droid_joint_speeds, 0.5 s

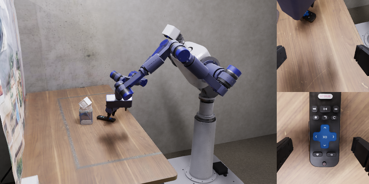R joints -4 109 56 -59 -4 107 78, 675 -53 43, 25 -23 -94, -68 -73 0, 64. L joints -75 84 83 -81 -33 -63 -60, 660 133 169, -14 -62 -77, -98 22 0, 74. Base. Head 0 55. Camera 1038 1706 871, -29 -89 -34, -95 30 0

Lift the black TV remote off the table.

[-0.06, 0.00, -0.02, 0.06, -0.01, -0.10, 0.02, 0.23, 0.00, 0.00, 0.00, 0.00, 0.00, 0.00, 0.00, 0.10, 0.000, 0.000, 0.000, 0.00, 0.00]
